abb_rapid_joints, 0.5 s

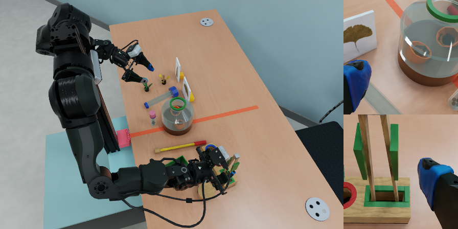R joints 5 45 -9 74 42 13 -9, 383 -307 176, 89 13 -43, 15 -99 3, 50. L joints 44 -31 -9 120 -25 -24 9, 218 135 203, 76 -51 -41, -54 -84 5, 63. Camera 122 -561 922, 15 55 -82, 96 -27 0
T_ROB_R: MoveAbsJ [4.5,44.9,-9.2,73.7,41.9,13.4,-9.0], vmax, fine, tool0;
T_ROB_R: g_MoveTo 50.1;
T_ROB_L: MoveAbsJ [44.5,-31.4,-9.2,120.4,-25.5,-23.6,9.0], vmax, fine, tool0;
T_ROB_L: g_MoveTo 63.0;

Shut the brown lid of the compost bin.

T_ROB_R: MoveAbsJ [-16.6,59.5,3.4,88.3,53.1,16.3,-16.8], vmax, fine, tool0;
T_ROB_R: g_MoveTo 0.0;
T_ROB_L: MoveAbsJ [34.9,-30.9,-5.8,120.2,-33.6,-15.6,28.0], vmax, fine, tool0;
T_ROB_L: g_MoveTo 61.5;
